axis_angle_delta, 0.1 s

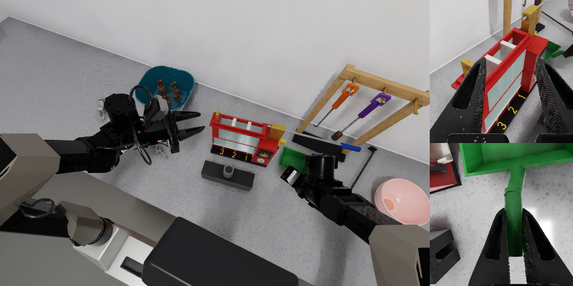R 395 -153 74, 43 23 -87, -13 -94 -31, 14. L 354 158 279, 67 -73 -14, -73 -68 0, 40. Camera 128 4 727, 38 18 -91, 42 -91 0

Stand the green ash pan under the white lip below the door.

right position: 0.5 0.1 0.1; rotation: -0.01 -0.08 1.00 4.9; gripper: 0.0
left position: 0.0 0.0 0.0; gripper: 4.0
